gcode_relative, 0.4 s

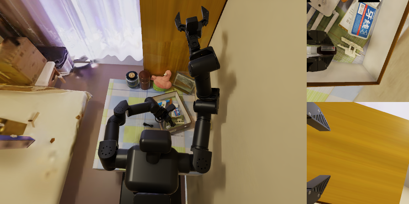R 708 -151 893, 99 10 13, 6 -96 27, 108. L 375 -165 53, -8 -47 -88, -81 -49 33, 24. Camera -119 11 1429, 45 0 -89, 5 -100 2

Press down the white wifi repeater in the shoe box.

T2 G91 G1 X0.4 Y0.6 Z-13.4 A0.0 B-0.1 C-0.2 S36.2
